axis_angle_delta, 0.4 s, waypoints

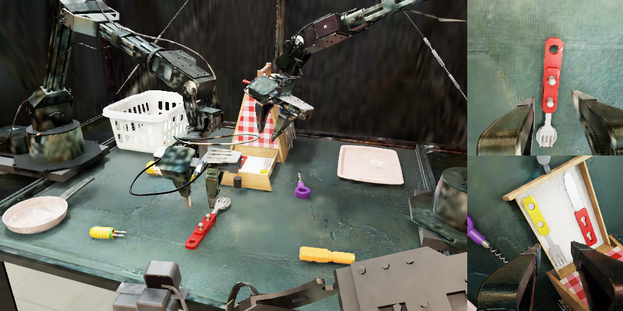R 101 -56 124, -8 31 -95, 35 90 26, 30. L -158 5 72, -7 0 -100, -10 100 1, 35. Camera -727 -251 432, 87 29 -40, 32 -95 0

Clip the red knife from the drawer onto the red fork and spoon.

right position: 0.8 4.7 -2.7; rotation: -0.52 -0.62 0.60 19.9; gripper: 2.9
left position: -3.9 0.1 -2.1; rotation: -0.04 -0.80 -0.59 10.4; gripper: 3.6
